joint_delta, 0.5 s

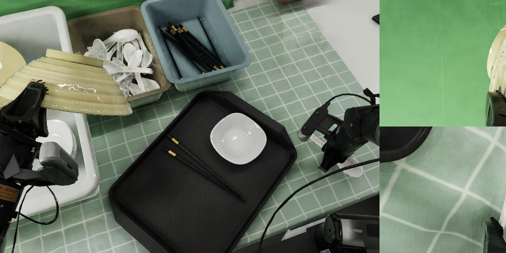R joints -23 81 -26 -10 33 -45, 179 -398 23, 7 -17 -98, 51 -84 18, 18. L joints -19 55 -36 26 -22 64, 313 152 355, 87 -49 6, 6 -2 -100, 4. Camera 7 21 749, 43 -14 -89, -31 -95 0

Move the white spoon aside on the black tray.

R498510509487474519482 L500500500500500500496
